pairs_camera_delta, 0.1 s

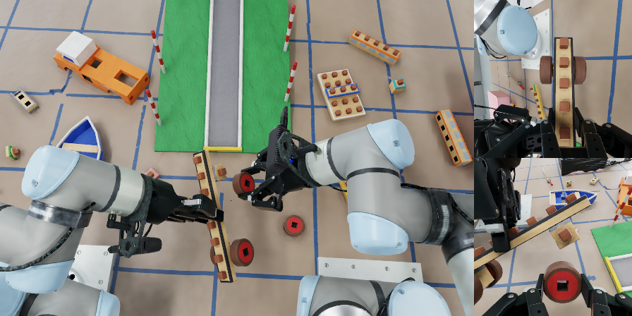R 17 54 737, -71 25 66, 12 -88 46, 52. L -48 114 688, 70 31 65, -72 24 66, 32. Camera 900, 1 -39 -92

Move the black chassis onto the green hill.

R: position x=+11 y=-9 z=-19 rotation rx=+0.2 ry=+0.0 rz=+0.1 grip=-40 | L: grip=-32
